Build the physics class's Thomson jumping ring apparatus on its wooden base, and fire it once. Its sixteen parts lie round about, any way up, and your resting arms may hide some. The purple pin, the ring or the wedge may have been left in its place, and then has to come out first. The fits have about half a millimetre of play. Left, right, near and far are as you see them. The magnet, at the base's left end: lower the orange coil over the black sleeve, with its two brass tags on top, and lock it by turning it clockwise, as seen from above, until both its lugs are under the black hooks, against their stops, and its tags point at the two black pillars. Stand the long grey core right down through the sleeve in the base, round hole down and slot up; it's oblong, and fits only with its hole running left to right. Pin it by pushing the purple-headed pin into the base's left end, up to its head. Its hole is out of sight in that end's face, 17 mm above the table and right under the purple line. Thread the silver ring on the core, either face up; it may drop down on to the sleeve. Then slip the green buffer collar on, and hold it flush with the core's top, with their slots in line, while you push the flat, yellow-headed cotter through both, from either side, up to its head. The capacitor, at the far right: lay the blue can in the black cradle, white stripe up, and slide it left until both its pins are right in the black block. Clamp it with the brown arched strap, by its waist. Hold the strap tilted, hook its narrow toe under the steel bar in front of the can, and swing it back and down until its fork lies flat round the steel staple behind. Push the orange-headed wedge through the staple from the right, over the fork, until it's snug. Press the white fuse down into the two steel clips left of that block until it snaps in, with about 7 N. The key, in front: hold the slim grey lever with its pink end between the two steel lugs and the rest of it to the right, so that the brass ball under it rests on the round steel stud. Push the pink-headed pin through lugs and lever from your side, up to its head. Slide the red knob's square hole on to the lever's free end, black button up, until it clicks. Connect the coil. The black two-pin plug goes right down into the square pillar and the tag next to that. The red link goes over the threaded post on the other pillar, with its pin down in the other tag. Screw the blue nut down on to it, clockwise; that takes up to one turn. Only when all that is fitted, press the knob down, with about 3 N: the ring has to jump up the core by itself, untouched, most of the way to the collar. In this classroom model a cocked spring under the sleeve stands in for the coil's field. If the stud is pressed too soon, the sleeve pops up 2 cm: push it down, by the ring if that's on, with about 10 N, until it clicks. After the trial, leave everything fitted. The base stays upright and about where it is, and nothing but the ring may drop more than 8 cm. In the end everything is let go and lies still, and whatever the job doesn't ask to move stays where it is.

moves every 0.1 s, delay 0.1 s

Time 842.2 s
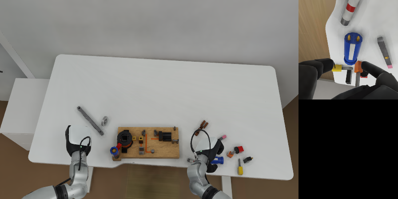C563 R563780323545589490499512599048e560725263 L422754336463586534517470594047e408704269

R496492505504500525500
R496491506504500525500
R496490508505501524500
R498489508505501524500
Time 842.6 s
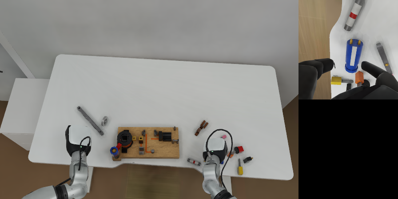C563 R562780323518598492496509600048e564720257 L422754336463586534517470594047e408704269

R500488508505501524500
R501487508505501524500
R500487508505501524500
R500487508505501524500
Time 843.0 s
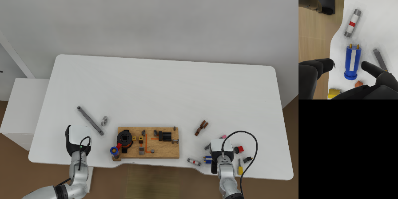C563 R562779322494600494495506600048e565718254 L422754336463586534517470594047e408704269

R501492507504501520500
R501496506504502515500
R501497506504502510500
R500497507504502506500
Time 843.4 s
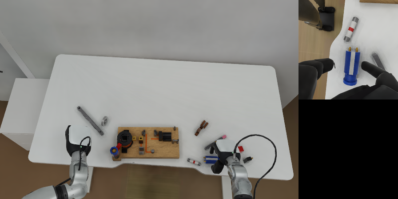C563 R563780322476597495496504600048e565718254 L422754336463586534517470594047e408704269

R500497508503502503500
R500499507503502502500
R501501505
R502500504
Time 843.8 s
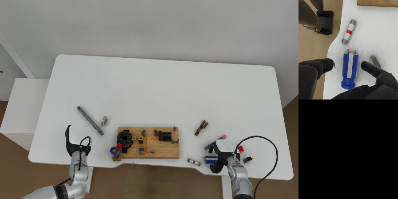C563 R562782323474597497496502600048e564719254 L422754336463586534517470594047e408704269

R501496505
R501494505
R501494505
R501494505
R501494505
R501495505
R501495504
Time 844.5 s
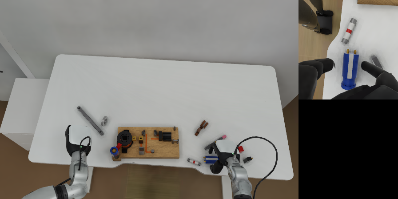C563 R562782324474597498497501600048e564720255 L422754336463586534517470594047e408704269

R501497503
R500498501
hold
hold
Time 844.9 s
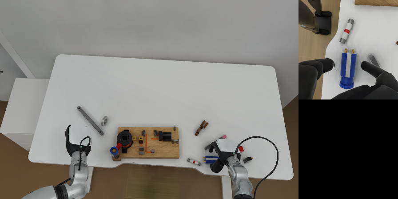C563 R562781324473596499497500600048e564721255 L422754336463586534517470594047e408704269

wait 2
R498513499
R496524499499501500500
R497523498
R498519496
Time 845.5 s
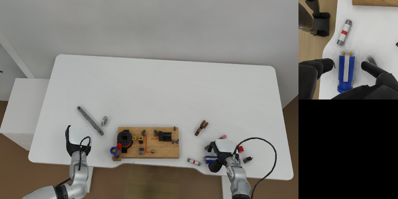C563 R561786325472596499499500600048e563723256 L422754336463586534517470594047e408704269

R498516497
R497513498499499499495
R497510498499499499495
R497507498
